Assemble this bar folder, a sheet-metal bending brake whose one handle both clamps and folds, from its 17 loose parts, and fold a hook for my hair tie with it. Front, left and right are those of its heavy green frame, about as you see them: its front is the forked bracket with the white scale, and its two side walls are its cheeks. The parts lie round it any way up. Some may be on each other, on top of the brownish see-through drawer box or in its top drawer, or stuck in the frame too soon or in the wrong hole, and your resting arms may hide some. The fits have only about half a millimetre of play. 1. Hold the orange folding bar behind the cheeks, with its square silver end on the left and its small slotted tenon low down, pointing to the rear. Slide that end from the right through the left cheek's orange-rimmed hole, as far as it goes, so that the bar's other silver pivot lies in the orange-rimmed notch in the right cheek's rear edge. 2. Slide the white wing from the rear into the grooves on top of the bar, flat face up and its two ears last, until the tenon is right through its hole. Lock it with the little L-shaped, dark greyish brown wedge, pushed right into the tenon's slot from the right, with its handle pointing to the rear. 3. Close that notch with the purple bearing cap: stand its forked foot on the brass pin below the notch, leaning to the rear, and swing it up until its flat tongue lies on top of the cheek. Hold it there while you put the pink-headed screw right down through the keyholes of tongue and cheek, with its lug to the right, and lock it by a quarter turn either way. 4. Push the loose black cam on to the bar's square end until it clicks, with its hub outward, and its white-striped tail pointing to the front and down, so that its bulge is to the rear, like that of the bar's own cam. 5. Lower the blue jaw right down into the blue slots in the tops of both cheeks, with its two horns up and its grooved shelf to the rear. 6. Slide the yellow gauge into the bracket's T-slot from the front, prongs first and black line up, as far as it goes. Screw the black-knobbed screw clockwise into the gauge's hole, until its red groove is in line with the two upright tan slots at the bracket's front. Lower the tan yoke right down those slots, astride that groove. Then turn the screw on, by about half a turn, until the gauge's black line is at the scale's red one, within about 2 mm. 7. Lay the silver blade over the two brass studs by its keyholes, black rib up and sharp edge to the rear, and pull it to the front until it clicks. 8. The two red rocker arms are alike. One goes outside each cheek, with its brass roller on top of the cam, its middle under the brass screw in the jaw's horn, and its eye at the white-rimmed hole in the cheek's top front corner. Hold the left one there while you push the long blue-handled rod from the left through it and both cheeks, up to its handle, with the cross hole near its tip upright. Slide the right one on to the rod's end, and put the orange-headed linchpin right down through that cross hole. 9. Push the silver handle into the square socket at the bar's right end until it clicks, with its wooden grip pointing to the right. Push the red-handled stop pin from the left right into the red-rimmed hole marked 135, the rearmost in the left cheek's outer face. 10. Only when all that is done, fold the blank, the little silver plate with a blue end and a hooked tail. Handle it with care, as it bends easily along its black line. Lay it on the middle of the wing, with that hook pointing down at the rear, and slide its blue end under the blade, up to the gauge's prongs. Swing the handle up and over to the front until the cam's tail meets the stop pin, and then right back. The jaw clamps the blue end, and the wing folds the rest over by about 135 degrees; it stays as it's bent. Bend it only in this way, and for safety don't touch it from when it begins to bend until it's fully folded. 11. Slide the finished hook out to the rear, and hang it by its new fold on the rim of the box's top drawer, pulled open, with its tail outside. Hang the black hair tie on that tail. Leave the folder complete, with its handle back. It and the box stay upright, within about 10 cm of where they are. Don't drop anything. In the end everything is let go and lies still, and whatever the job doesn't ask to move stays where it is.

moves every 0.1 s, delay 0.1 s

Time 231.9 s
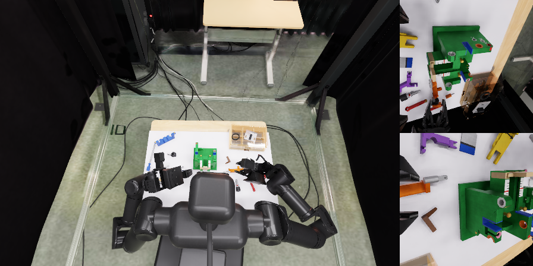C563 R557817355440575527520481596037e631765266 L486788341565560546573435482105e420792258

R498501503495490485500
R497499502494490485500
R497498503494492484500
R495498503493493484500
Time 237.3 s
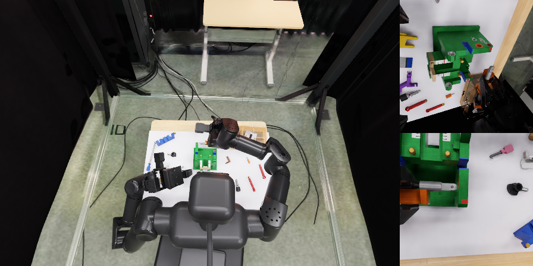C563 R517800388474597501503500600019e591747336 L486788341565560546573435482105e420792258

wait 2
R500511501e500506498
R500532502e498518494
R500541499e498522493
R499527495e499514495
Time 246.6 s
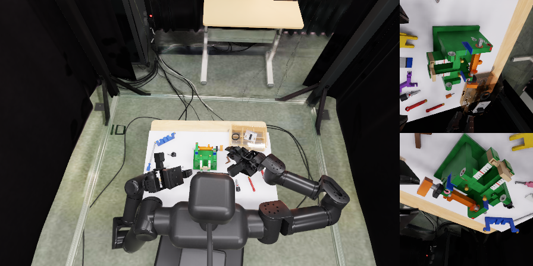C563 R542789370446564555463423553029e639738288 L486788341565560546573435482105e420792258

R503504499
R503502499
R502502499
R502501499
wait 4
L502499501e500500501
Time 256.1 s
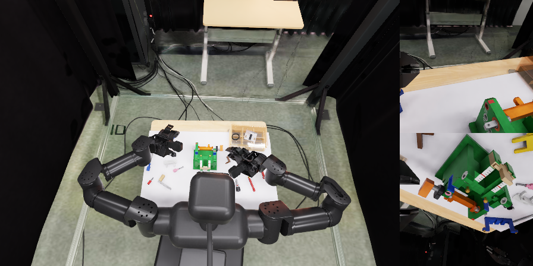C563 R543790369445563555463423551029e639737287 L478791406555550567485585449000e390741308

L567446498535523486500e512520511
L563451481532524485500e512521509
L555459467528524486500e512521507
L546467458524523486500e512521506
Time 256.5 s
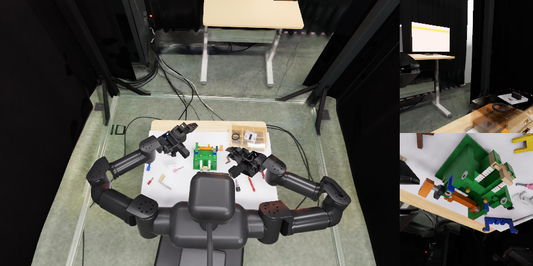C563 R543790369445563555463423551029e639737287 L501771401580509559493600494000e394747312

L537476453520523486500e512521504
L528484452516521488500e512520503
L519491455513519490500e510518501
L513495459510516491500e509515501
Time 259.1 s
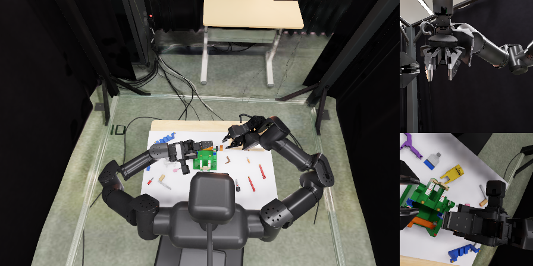C563 R535759366439578486461486591029e626735314 L519761368594468509529592526000e401760313

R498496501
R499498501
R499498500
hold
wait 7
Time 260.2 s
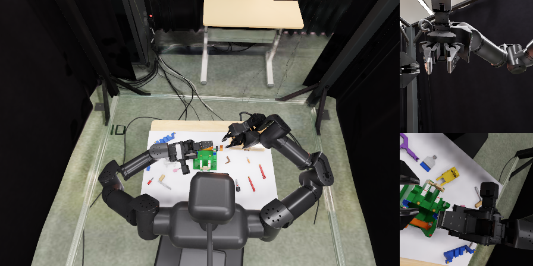C563 R534757365439577484460487591029e625735315 L519761368594468509529592526000e401760313

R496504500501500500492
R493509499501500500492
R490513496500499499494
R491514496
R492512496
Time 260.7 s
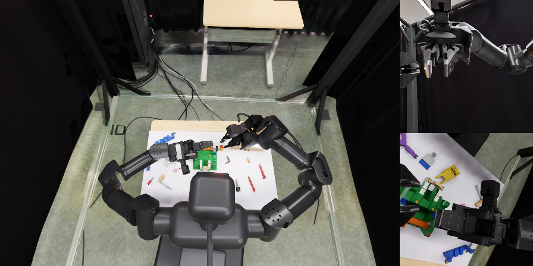C563 R532759365439578485460486590022e624736316 L519761368594468509529592526000e401760313

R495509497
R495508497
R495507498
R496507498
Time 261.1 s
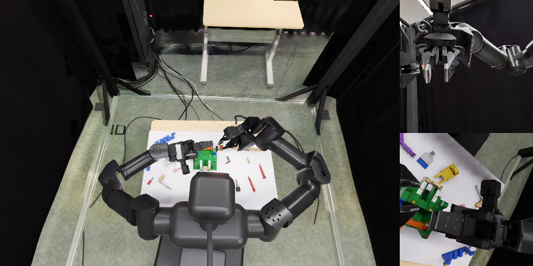C563 R529762365439578484459486590022e623737317 L519761368594468509529592526000e401760313

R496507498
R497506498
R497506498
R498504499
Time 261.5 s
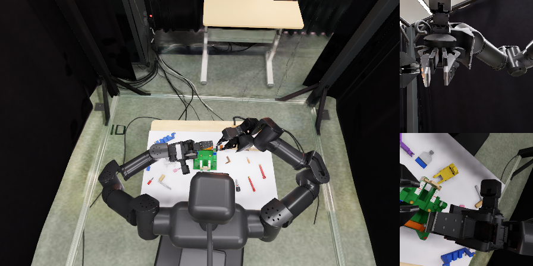C563 R528764364439578484459486590022e623738317 L519761368594468509529592526000e401760313

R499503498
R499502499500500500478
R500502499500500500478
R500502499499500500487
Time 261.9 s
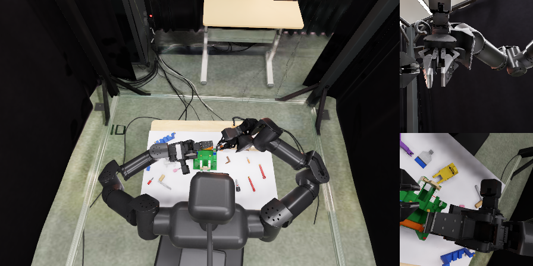C563 R527764364439578484459486590006e623738317 L519761368594468509529592526000e401760313

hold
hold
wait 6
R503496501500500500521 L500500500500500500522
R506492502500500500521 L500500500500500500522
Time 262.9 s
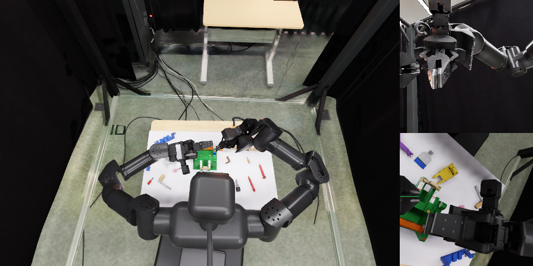C563 R528765364439577483459487590001e623738317 L519761368594468509529592526002e401760313

R508489504501501500517 L500500500500500500518
R509489504501501500505 L500500500500500500505
R508490503
R507491503
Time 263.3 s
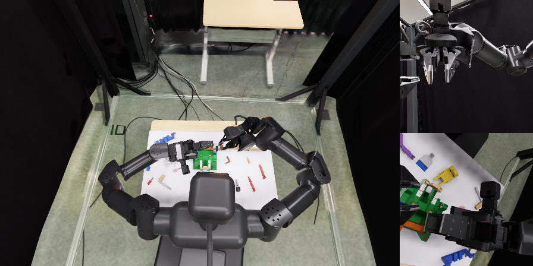C563 R530762364439578483459488591020e623737317 L519761368594468509529592526022e401760313

R505492503
R505493503
R505493503
R505493503
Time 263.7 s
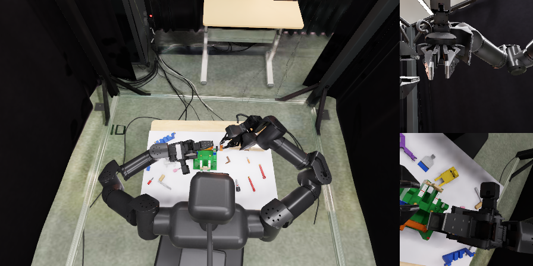C563 R532760365439578483459488591020e624736316 L519761368594468509529592526022e401760313

R505493503
R504493502
R504494502
R504494502
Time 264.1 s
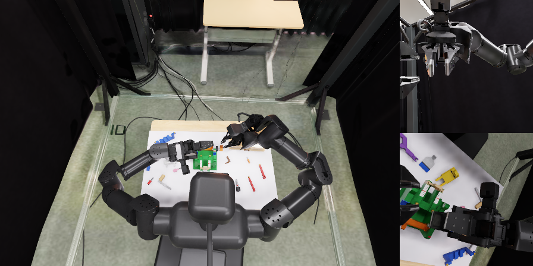C563 R533758365439577483459488591020e624735316 L519761368594468509529592526022e401760313

R504495502
R503495502
R503495502
R504495502
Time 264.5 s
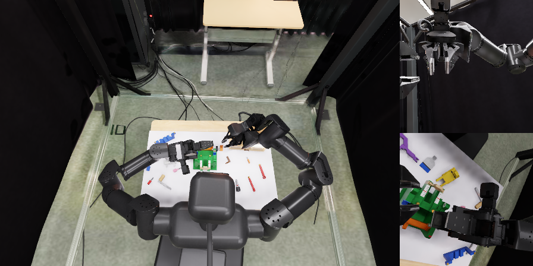C563 R534757365439578483459488591020e625735316 L519761368594468509529592526022e401760313

R504495502
R503496502
R503495502
R503495502
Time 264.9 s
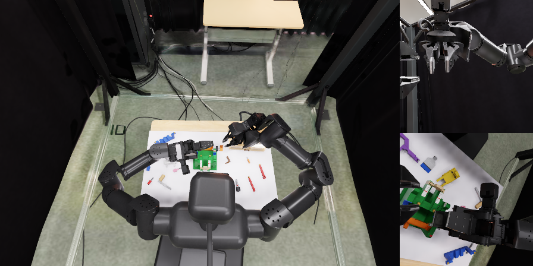C563 R535756365439578483459488591020e625734316 L519761368594468509529592526022e401760313

R503495502
R503496501
R504496501
R503496501
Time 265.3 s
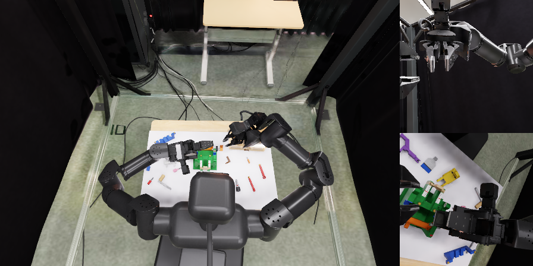C563 R535755366439578483459488591020e625734316 L519761368594468509529592526022e401760313

R502497502
R501498502
R501498501
R501498501
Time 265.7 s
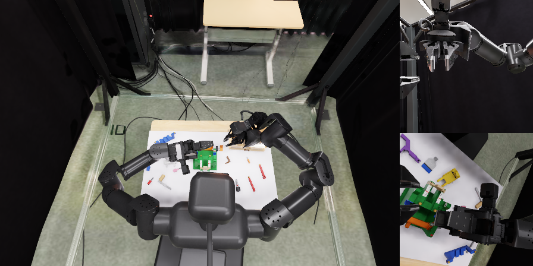C563 R536755366439577483459488591020e625734315 L519761368594468509529592526022e401760313

R501498501
R501498501
R501498501
R501498501
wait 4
L499499503e500499501
L498498511498496502500e499497501
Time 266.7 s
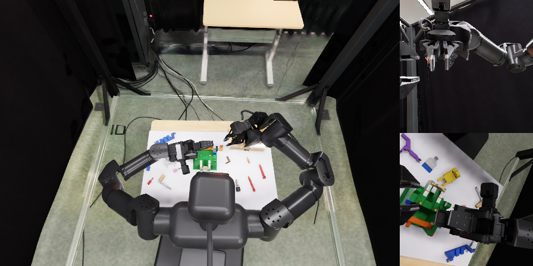C563 R536754366439578484460487591020e625734315 L519761369594468509529592526022e401760313

L497498523496491503500e497495500
L493499533494487505500e495493499
L489501542491483507500e494491499
L482504550488480508500e492488499
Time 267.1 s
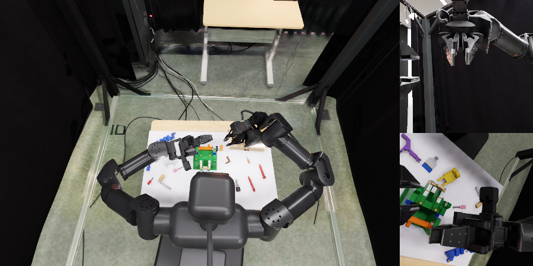C563 R536754366439578484460487591020e625734315 L516761382593477529517596522022e400757313

L476510552485478509500e492487499
L467518552481477511500e491486498
L460528547476477512500e491485497
L452537539472476512500e491485496
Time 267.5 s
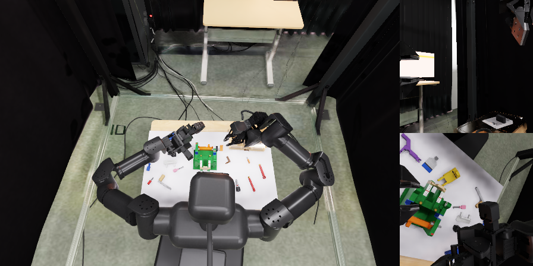C563 R536754366439578484460487591020e625734315 L504768404579504561498600496022e396752312

L446546525468477512500e490485495
L443553508464478512500e490485494
L442557491462480511500e491485494
L446556473461482509500e491486493
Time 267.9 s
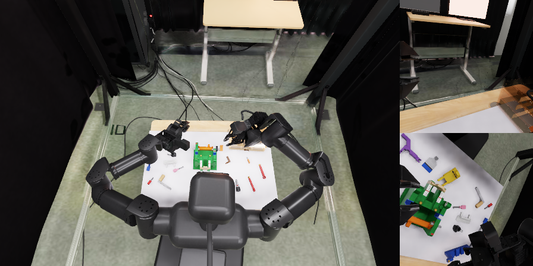C563 R536754366439578484460487591020e625734315 L483788410555545570491587451022e393747311

L449553458461483509500e492487493
L456544445461486507500e492488493
L463535438463488505500e493489492
L469526438467489504500e494490493
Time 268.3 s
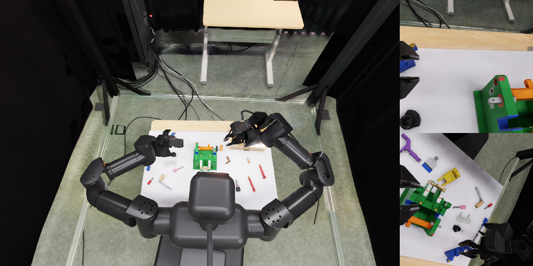C563 R536754366439578484460487591020e625734315 L463809391534585541498544410022e390742308

L477517440471491503500e495492494
L483510449476493502500e496493495
L489505462482495501500e497495496
L493502477489497501500e498497498
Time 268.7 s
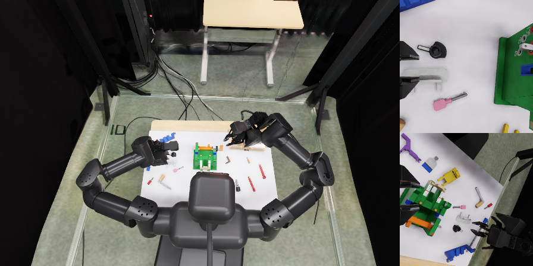C563 R536754366439578484460487591020e625734315 L454815369527596509509506401022e388739306

L497500491496499501500e499499499
L499500498
hold
hold
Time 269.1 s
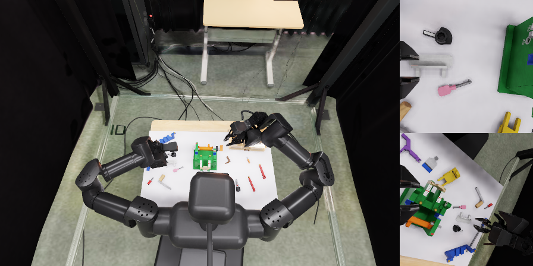C563 R536754366439578484460487591020e625734315 L453816365526597503510500401022e388738306

hold
L499506500
L500512501
L501516501
L502515500499499499500
L502514500
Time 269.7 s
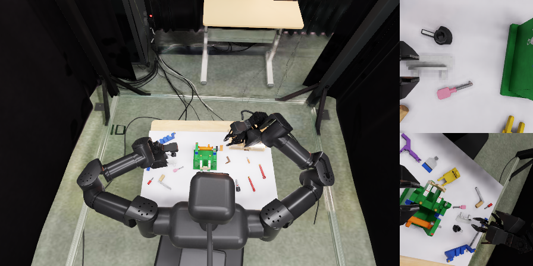C563 R536754366439578484460487591020e625734315 L453820366526597503511500401022e388740306

L504515499
L505515499
L504515499
L503514499
